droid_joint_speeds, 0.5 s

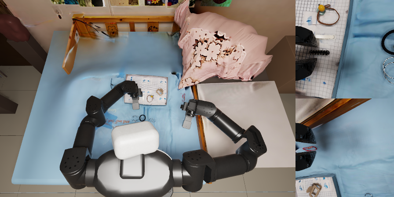R joints -45 -75 57 -117 45 -28 65, 422 -317 200, 34 -3 -94, 26 96 6, 16. L joints -68 7 -83 -40 -56 -38 -49, 572 27 73, 25 -6 -97, -7 99 -7, 24. Camera -1 -46 1320, 40 -1 -91, 0 -100 1

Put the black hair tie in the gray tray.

[0.00, 0.00, 0.00, 0.00, 0.00, 0.00, 0.00, 0.81, 0.31, 0.55, 0.40, -1.10, 0.44, 0.55, -0.63, 0.27]
